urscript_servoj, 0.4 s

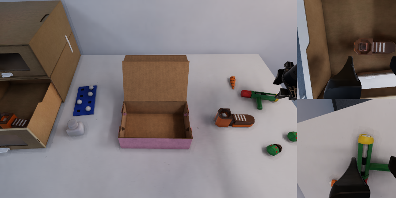R joints -24 124 -106 10 59 76, 478 -466 78, 29 -6 -96, -94 20 -29, 54. L joints 40 102 -87 -17 61 55, 344 546 145, 36 4 -93, -9 -99 -7, 65. Camera 10 31 575, 65 1 -76, -1 -100 -1
servoj([-0.4145, 2.1610, -1.8457, 0.1739, 1.0274, 1.3294]) # right
rq_move(116) # right
servoj([0.7011, 1.7887, -1.5179, -0.2887, 1.0679, 0.9597]) # left
rq_move(89) # left

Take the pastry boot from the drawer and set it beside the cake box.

servoj([0.7084, 1.8488, -1.5571, -0.3170, 1.1186, 0.9760]) # left
rq_move(86) # left
